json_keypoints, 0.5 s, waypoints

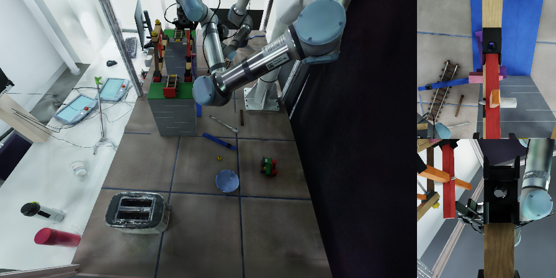R 443 -150 506, 40 74 54, -90 22 38, 31. L 554 5 507, 3 -43 -90, 100 8 0, 34. Camera 384 1118 1019, 2 -57 -82, -100 -5 1
{"right": {"points": [395.2, -239.1, 441.7, 466.5, -155.8, 496.8, 420.5, -144.7, 516.0]}, "left": {"points": [549.7, 56.5, 615.7, 580.4, 7.5, 507.2, 526.9, 3.4, 507.2]}}

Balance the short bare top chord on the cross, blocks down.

{"right": {"points": [372.3, -146.7, 499.9, 422.9, -112.1, 603.5, 404.4, -113.0, 611.0]}, "left": {"points": [549.7, 56.3, 615.9, 580.3, 7.4, 507.3, 526.8, 3.2, 507.4]}}
